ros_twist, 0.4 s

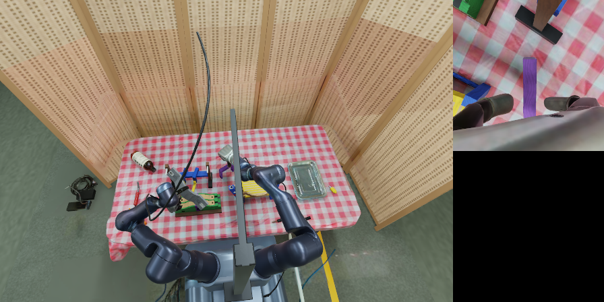R 550 -1 142, -7 14 -99, 86 51 1, 35, tips -11 90 121, -27 119 149, -30 76 98, -43 78 82, -58 81 72. L 346 219 235, 75 -50 -42, -6 59 -81, 69, tips -1 80 132, 13 135 150, 17 78 90, 32 83 76, 51 85 69. Camera -151 23 1282, 56 -2 -83, -7 -100 -2

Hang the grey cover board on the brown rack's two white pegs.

right_twist: {linear: {x: 0.000, y: 0.000, z: 0.000}, angular: {x: 0.00, y: 0.00, z: 0.00}}
right_gripper: {position: 0.040}
right_thumb: {thumb_x: 0.000, thumb_y: 0.000, thumb_z: 0.000}
right_index: {index_x: 0.000, index_y: 0.000, index_z: 0.000}
right_middle: {middle_x: 0.000, middle_y: 0.000, middle_z: 0.000}
right_ring: {ring_x: 0.000, ring_y: 0.000, ring_z: 0.000}
right_little: {little_x: 0.000, little_y: 0.000, little_z: 0.000}
left_twist: {linear: {x: 0.024, y: -0.011, z: -0.021}, angular: {x: -0.33, y: -0.09, z: 0.60}}
left_gripper: {position: 0.025}
left_thumb: {thumb_x: 0.000, thumb_y: 0.000, thumb_z: 0.000}
left_index: {index_x: 0.000, index_y: 0.000, index_z: 0.000}
left_middle: {middle_x: 0.000, middle_y: 0.000, middle_z: 0.000}
left_ring: {ring_x: 0.000, ring_y: 0.000, ring_z: 0.000}
left_little: {little_x: 0.000, little_y: 0.000, little_z: 0.000}
